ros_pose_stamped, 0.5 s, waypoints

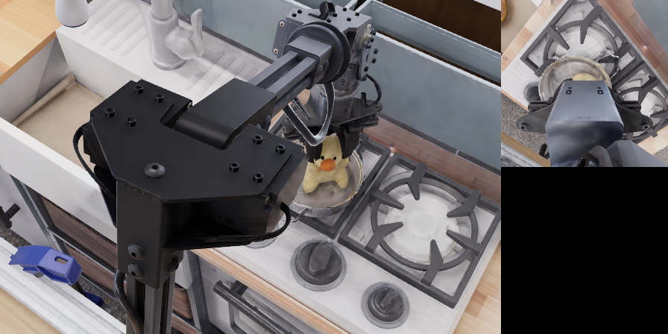R 335 46 77, 0 0 -100, 73 -68 1, 26. Camera -24 -111 602, 46 33 -83, 58 -81 0
pose: {position: {x: 0.3354, y: 0.0456, z: 0.0765}, orientation: {x: 0.917, y: 0.399, z: 0.001, w: 0.003}}
gripper: {position: 0.0261}

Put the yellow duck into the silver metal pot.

pose: {position: {x: 0.3348, y: 0.0455, z: 0.0771}, orientation: {x: 0.915, y: 0.403, z: -0.002, w: 0.002}}
gripper: {position: 0.0518}
